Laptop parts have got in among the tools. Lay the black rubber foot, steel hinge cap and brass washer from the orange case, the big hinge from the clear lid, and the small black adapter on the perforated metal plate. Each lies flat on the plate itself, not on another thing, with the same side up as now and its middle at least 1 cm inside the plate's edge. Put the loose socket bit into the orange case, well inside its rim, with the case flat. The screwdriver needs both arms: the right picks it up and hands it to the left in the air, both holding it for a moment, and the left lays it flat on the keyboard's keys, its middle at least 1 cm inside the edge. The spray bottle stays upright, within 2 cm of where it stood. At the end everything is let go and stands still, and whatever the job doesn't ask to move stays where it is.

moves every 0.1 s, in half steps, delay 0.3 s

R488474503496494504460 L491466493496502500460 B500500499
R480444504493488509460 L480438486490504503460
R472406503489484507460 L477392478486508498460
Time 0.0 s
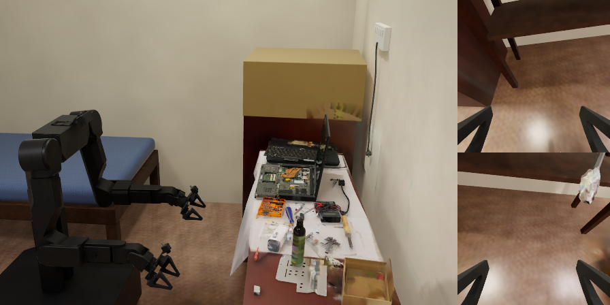C520 R450763622582554480485486402099e333739630 L469761755586552498490514401099e352739775

R464394504487482510471 L470384483486508500480
R463386510485480508487 L466382486486508500500
R463388510485478508500 L467382490486506498500
R461390511487478508500 L470376487486506498500
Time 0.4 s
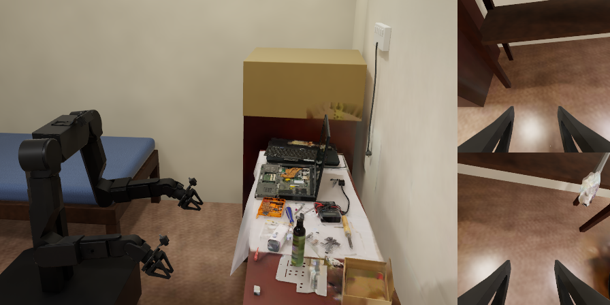C520 R446753623578561484494482402044e331738626 L466748750583554490485506401046e352739775

R464386506485480508500 L474372485486508498500
R467384508485480508500 L480362482485508494500
R473374507484480504500 L488348483485506490500
R470376505484480504500 L486350482483508490500
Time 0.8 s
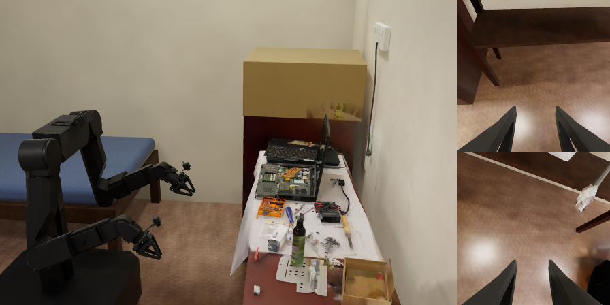C520 R436737625572569490511475404036e331734616 L457730746579558479478495403044e353739775

R468382506485480506500e553356327 L483356478483508492500
R468384504483482506500e560266272 L484356480483506494500e598456533
R454392489467476514500 L481354474481510492500e618402629
R454390501471474511500 L477360474493514491500
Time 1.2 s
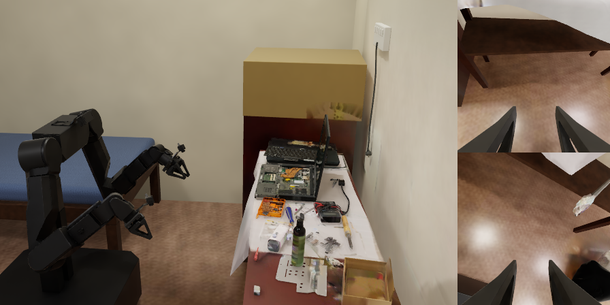C520 R429717629566575497526474407036e337724603 L451707743576557469473485405044e363735777

R458398517483476510500 L472370483501512492500
R455400511481476510500 L468368466491514495500e615320605
R458396501481480508500e501320474 L466372468493514495500e600318577
R460398501481482510500e489332489 L472370481493510493500
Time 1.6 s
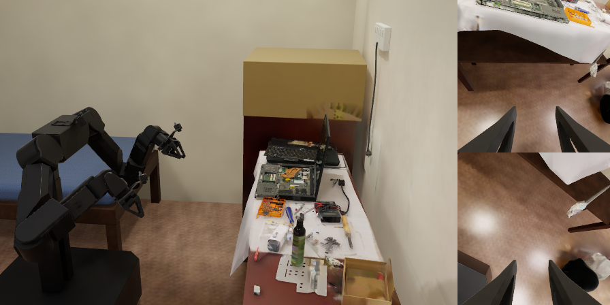C520 R421697630558581498541468415036e348680570 L447682739575552458471470409044e383718796

R460398499481484510500 L471374475489512495500
R460396501483484508500 L469376473490512497500e554350514
R461396496485484508500 L472374481489508495500e542352511
R467412494487488508500 L477384489491504495500
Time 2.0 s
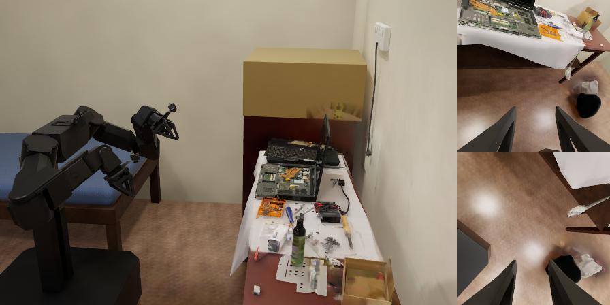C520 R412678633549587499558467426036e349647566 L441659733570548447463460416044e401686809

R481422490489494505500 L478402486492504497500
R491456493492498503500 L491442489494504499500
R503478494 L499474494
R502498496 L504494496e502486500
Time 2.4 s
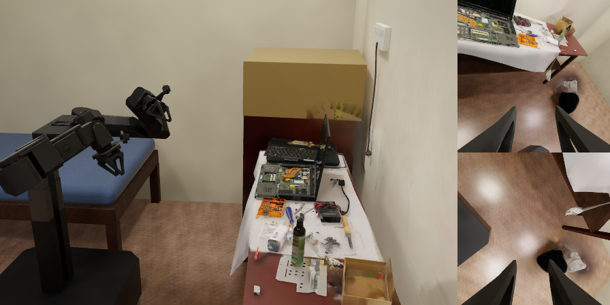C520 R404662635543590498569465437036e343625568 L435639729566544439458454422044e409664810

R502498496 L504498498
R502498496 L504490504
R502498496 L504488502
R502496496 L504488504
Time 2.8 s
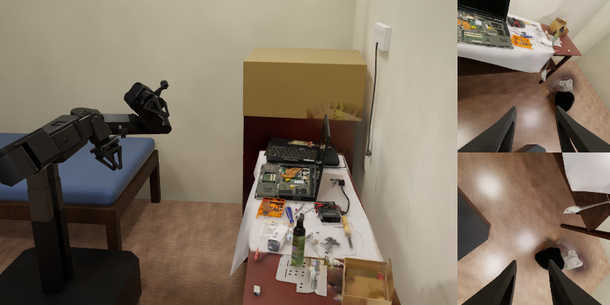C520 R403657635542591496571465439036e340619569 L433633727564542436455453424044e410658810

R502496498 L502492502
R502496498
hold
hold
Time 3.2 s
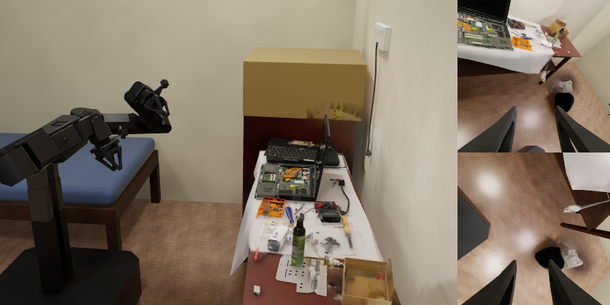C520 R403657634542591496571465439036e340619569 L433632728565542436455453424044e410658810

hold
hold
B505501500
B510501500
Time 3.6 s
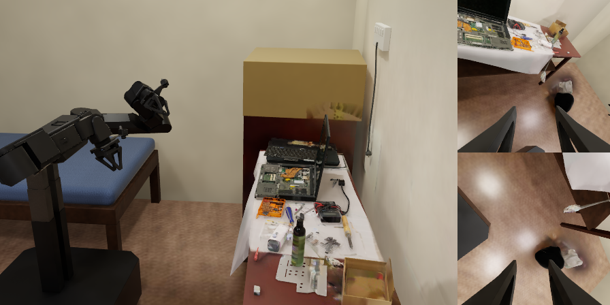C520 R403657634542591496571465439036e340619569 L433632727565542436455453424044e410657810

B515501500
B519501500
B520501500
B520502500
B520502500
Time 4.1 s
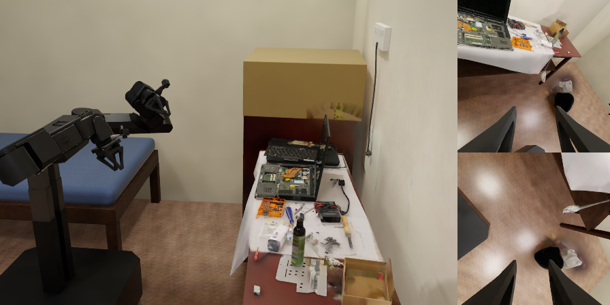C520 R405657634542591495570464439036e342619569 L435632727565542436455453424044e412657809

B520502500
B520502500
B520502500
B520502500
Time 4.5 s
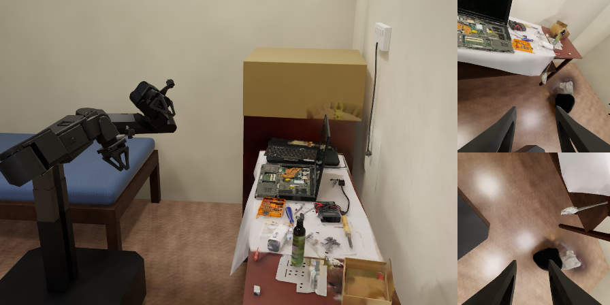C520 R409657633542591495570464439036e346619569 L439632727565542436456453424044e416657809

B520502500
B520502500
B521502500
B521502500
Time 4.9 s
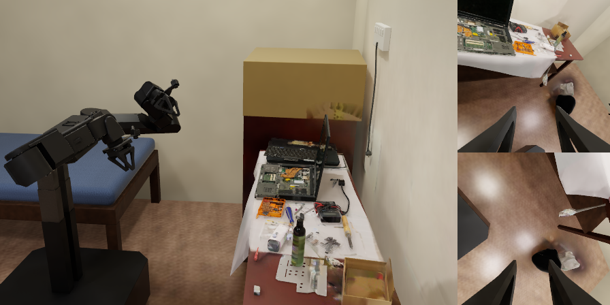C520 R414657633542591495570464439036e352619568 L445632726565542436456453424044e422657809

B521502500
B520502500
B520501500
B520501500
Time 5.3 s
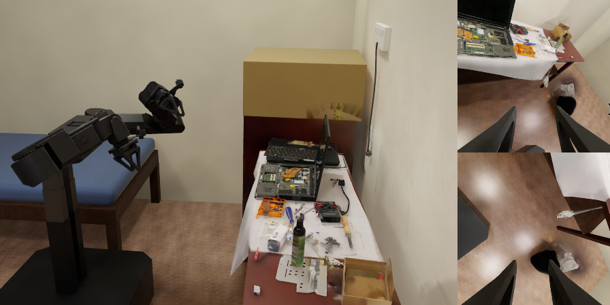C520 R419657633542591495570464439036e356619568 L449632726565542436455453424044e426657808

B520501500
B520502500
B520502500
B520502500
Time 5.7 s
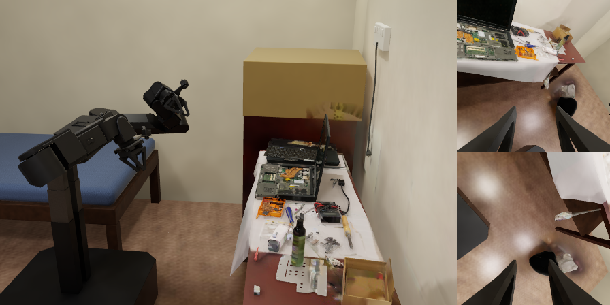C520 R424657632542591495570464439036e362619568 L455632726565542436456453424044e432657808

B520502500
B520502500
B520502500
B520502500
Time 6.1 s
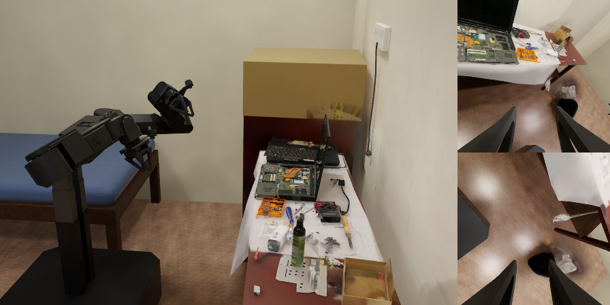C520 R429657632542591495570464439036e366619567 L459632725565542436456453424044e436657808

B521502500
B521502500
B521502500
B520502500
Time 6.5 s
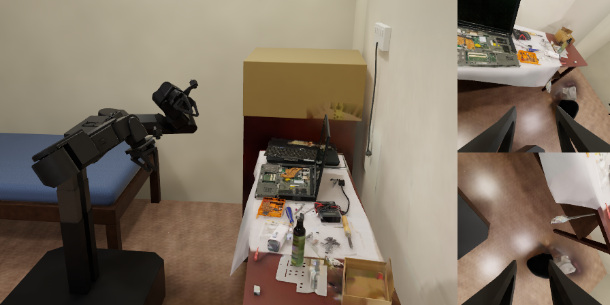C520 R434657632542591495570464439036e371619567 L464632725565542436456453424044e441657807

B520502500
B520501500
B520501500
B520501500
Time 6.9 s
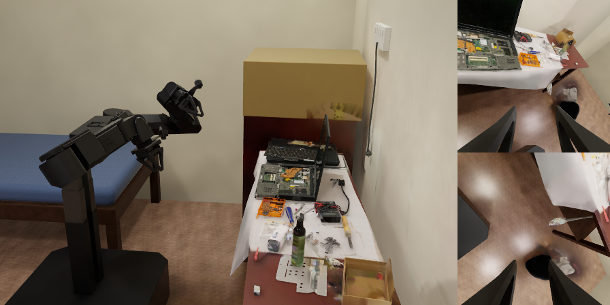C520 R439657631542591495570464439036e377619566 L470632725565542436456453424044e447657807

B520502500
B520502500
B520502500
B520502500
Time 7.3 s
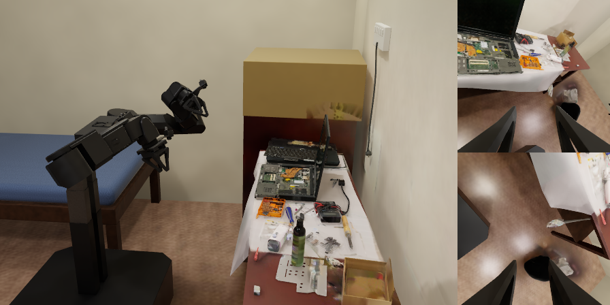C520 R444657631542591495570464439036e382619566 L474632724565542436456453424044e452657806

B521502500
B521502500
B521502500
B520502500
